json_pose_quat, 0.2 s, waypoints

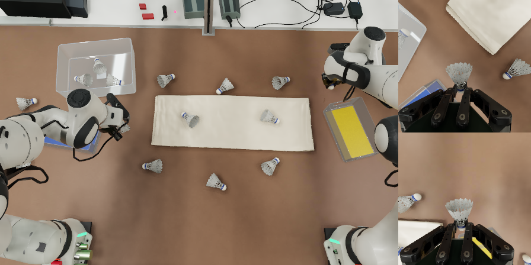R 651 -532 75, 2 0 -100, 5 -100 0, 24. L 406 379 90, 0 0 -100, -72 -69 0, 23. Camera 11 14 1241, 33 2 -94, 2 -100 -1
{"right": {"position": [0.651, -0.532, 0.075], "rotation": [0.001, 1.000, 0.027, 0.012], "gripper": 0.024}, "left": {"position": [0.406, 0.379, 0.090], "rotation": [0.001, -0.920, 0.391, -0.002], "gripper": 0.023}}

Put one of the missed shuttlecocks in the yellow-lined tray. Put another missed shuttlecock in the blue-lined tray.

{"right": {"position": [0.606, -0.551, 0.136], "rotation": [0.001, 0.996, -0.086, -0.003], "gripper": 0.000}, "left": {"position": [0.403, 0.450, 0.160], "rotation": [0.001, -0.962, 0.273, -0.002], "gripper": 0.000}}
